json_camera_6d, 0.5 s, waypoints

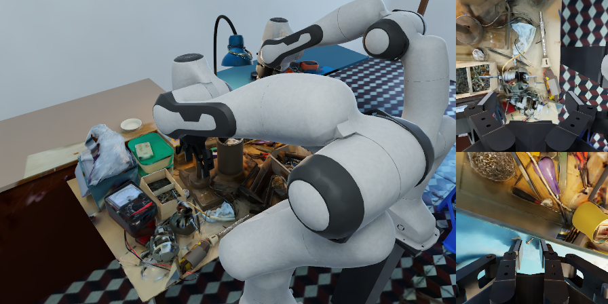R 133 -258 1468, -17 72 68, -54 50 -67, 23. L -88 43 959, 0 78 63, 57 51 -64, 85. Camera 931, 0 -79 -62
{"right": {"position": [0.133, -0.258, 1.468], "rotation": [0.822, 0.483, -0.303, -0.544, 0.505, -0.670], "gripper": 0.023}, "left": {"position": [-0.088, 0.043, 0.959], "rotation": [0.818, -0.361, 0.447, 0.575, 0.511, -0.639], "gripper": 0.085}}

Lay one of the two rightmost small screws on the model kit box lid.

{"right": {"position": [0.133, -0.256, 1.469], "rotation": [0.820, 0.484, -0.304, -0.544, 0.497, -0.676], "gripper": 0.000}, "left": {"position": [-0.088, 0.043, 0.959], "rotation": [0.818, -0.361, 0.447, 0.575, 0.511, -0.639], "gripper": 0.085}}
